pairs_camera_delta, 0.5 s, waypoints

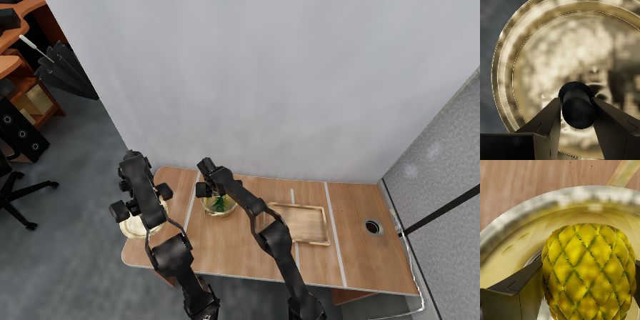R -86 137 957, -5 28 96, 100 -5 6, 50. L -332 182 763, -29 69 66, 70 -32 64, 18. Camera 880, 3 -62 -78

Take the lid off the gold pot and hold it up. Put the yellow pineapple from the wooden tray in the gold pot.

R: position x=+0 y=+3 z=+3 grip=-36 | L: position x=+0 y=+0 z=+0 grip=-18
